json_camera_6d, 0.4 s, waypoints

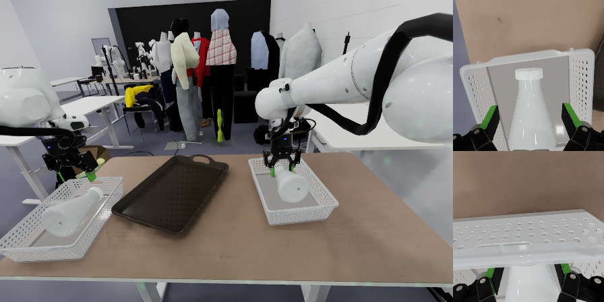R 215 90 772, 7 97 23, 100 -8 5, 69. L -486 96 659, 5 87 50, 100 0 -9, 88. Camera 496, -5 -88 -48
{"right": {"position": [0.215, 0.090, 0.772], "rotation": [-0.066, -0.229, 0.971, 0.996, -0.081, 0.048], "gripper": 0.069}, "left": {"position": [-0.486, 0.096, 0.659], "rotation": [0.079, -0.501, 0.862, 0.996, -0.005, -0.094], "gripper": 0.088}}

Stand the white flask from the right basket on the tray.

{"right": {"position": [0.216, 0.095, 0.776], "rotation": [-0.065, -0.230, 0.971, 0.996, -0.080, 0.048], "gripper": 0.029}, "left": {"position": [-0.486, 0.096, 0.659], "rotation": [0.091, -0.510, 0.855, 0.994, 0.001, -0.106], "gripper": 0.088}}
